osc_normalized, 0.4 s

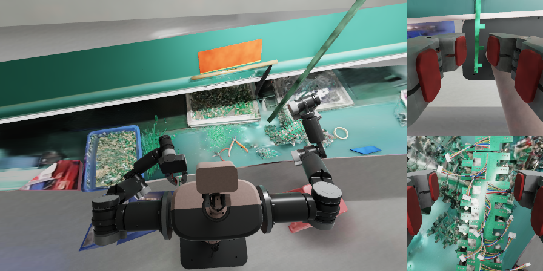R 551 -587 167, 27 -28 -92, -85 -52 -10, 105. L 256 192 -4, -24 -5 -97, 2 -100 4, 34. Camera -112 32 1308, 47 -1 -88, -5 -100 -2

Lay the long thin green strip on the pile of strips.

[0.000, 0.000, 0.000, 0.000, 0.000, 0.000, -1.00, 0.002, 0.007, -0.001, 0.001, 0.000, -0.022, 0.53]
